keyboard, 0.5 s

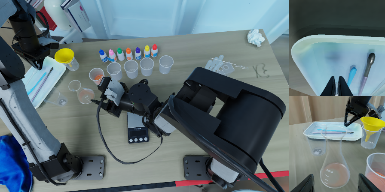R -160 473 176, -94 16 31, 31 0 95, 50. L -426 519 313, -24 91 -34, 91 9 -41, 6. Camera 553, -1 94 34, 100 1 0

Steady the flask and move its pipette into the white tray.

L> r8 i1 l2 z19
